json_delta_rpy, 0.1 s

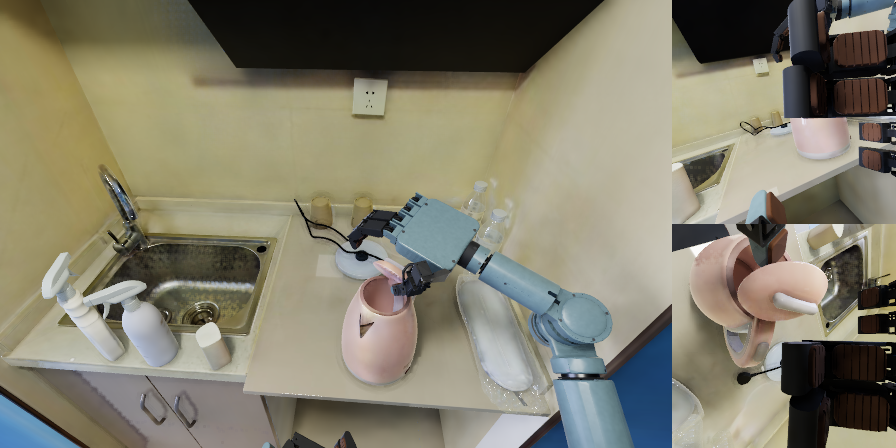R 456 -91 271, 20 12 -97, -86 -45 -24, 92, tips -78 -58 118, -100 -163 117, -76 -175 113, -14 -81 61, 6 -92 53. L 225 60 111, 97 15 -17, 17 -98 8, 94, tips -76 62 115, -96 168 113, -72 181 110, -12 82 60, 8 92 53. Base. Camera 57 1 686, 78 0 -63, 0 -100 0

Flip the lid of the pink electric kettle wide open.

{"right": {"position": {"x": 2.6, "y": -1.9, "z": 0.6}}, "left": {"grip": 0.66}}
